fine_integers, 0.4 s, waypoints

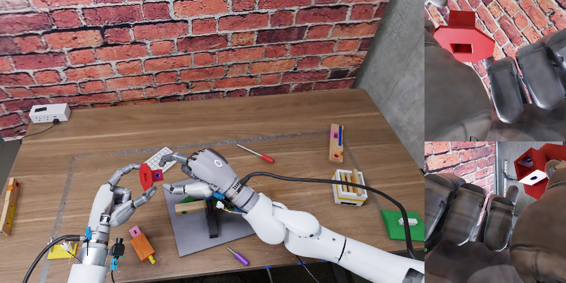R 457 118 270, 28 86 -42, -79 -4 -61, 41, tips -61 -140 232, -57 -190 232, -26 -147 133, -5 -150 127, 11 -158 120. L 452 165 260, 37 -92 -12, 92 38 -10, 67, tips -82 130 218, -83 212 218, -34 149 119, -14 153 120, 4 157 115. Camera 41 66 873, 64 -10 -76, -15 -99 0
45741,11805,27047,-16999,10979,3233,4076,-6073,-14017,23164,-5724,-18950,23192,-2616,-14718,13250,-511,-14996,12700,1138,-15818,12042,45200,16537,26007,9326,15261,-9504,6690,-8203,13042,21810,-8257,21152,21769,-3382,14929,11938,-1433,15310,11953,383,15709,11471

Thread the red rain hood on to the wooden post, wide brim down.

46634,13768,25945,-16998,11043,3267,4324,-6050,-14065,23156,-5697,-18880,23179,-2619,-14723,13244,-507,-14988,12710,1136,-15824,12038,45186,16539,26021,9320,15276,-9508,2439,-8202,13042,21810,-8250,21138,21772,-3378,14919,11953,-1433,15310,11953,380,15719,11459
